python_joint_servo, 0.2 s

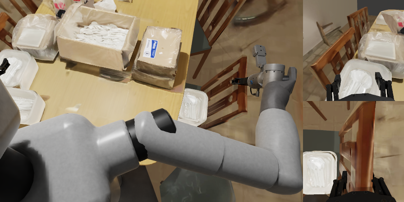R joints -72 53 62 -79 57 50 23, 143 -739 99, 34 -22 -91, -47 -88 4, 43. L joints -1 8 0 -102 -7 28 -8, 570 222 154, 95 -15 -28, -15 -99 0, 72. Camera -73 -184 858, 34 -18 -92, -37 -93 5
right.servo_j([-1.249, 0.924, 1.081, -1.387, 0.996, 0.867, 0.402])
right.gripper.move(0.043)
left.servo_j([-0.010, 0.142, 0.004, -1.776, -0.121, 0.495, -0.132])
left.gripper.move(0.072)

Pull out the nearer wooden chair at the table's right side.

right.servo_j([-1.258, 0.942, 1.102, -1.337, 0.970, 0.846, 0.430])
right.gripper.move(0.000)
